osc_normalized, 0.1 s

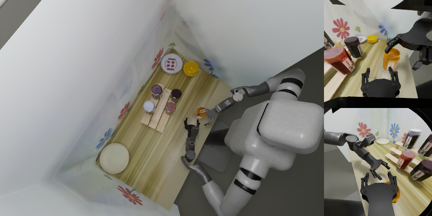R 228 3 168, 44 82 -36, 88 -47 0, 72. L 278 28 103, 33 -88 -34, -94 -35 1, 71. Camera 386 260 1259, 10 -17 -98, -87 -50 0

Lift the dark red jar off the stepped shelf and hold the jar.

[0.010, 0.091, 0.017, -0.002, 0.004, 0.009, -1.00, 0.142, 0.074, 0.033, 0.000, -0.010, 0.120, -1.00]
